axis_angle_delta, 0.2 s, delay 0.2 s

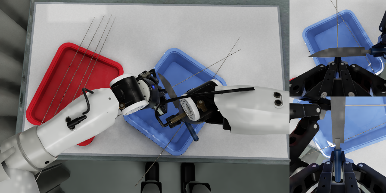R 334 7 181, -9 4 -99, 49 -87 -8, 15. L 404 66 166, 18 -44 -88, -89 -45 4, 4. Camera 290 113 837, 15 1 -99, 2 -100 -1

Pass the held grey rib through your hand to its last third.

right position: -0.1 0.0 0.0; rotation: -0.44 0.85 0.31 0.3; gripper: 0.0
left position: 0.2 -0.4 0.2; rotation: -0.06 -1.00 -0.02 0.1; gripper: 0.2
